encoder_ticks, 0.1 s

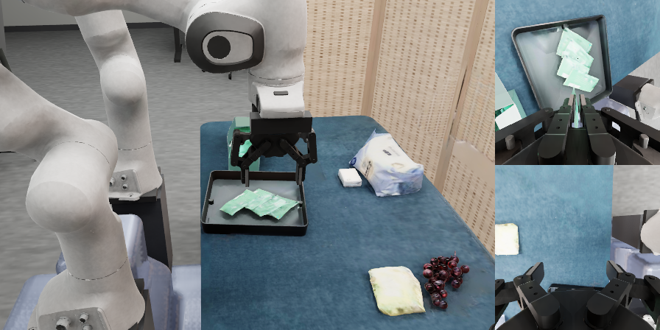R joints -1 -40 1 -154 1 114 45, 330 -251 303, 0 1 -100, -100 2 0, 85. L joints 11 -12 -4 -148 -29 115 2, 362 207 200, -20 -47 -86, -31 -80 51, 7. Camera 225 -927 722, 8 87 -49, 100 -9 -1
2035,1592,2057,294,2060,3341,2563,85,2174,1912,2006,365,1713,3361,2074,7

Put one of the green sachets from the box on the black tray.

2035,1592,2057,294,2060,3341,2563,85,2162,1965,2011,392,1654,3320,2120,0
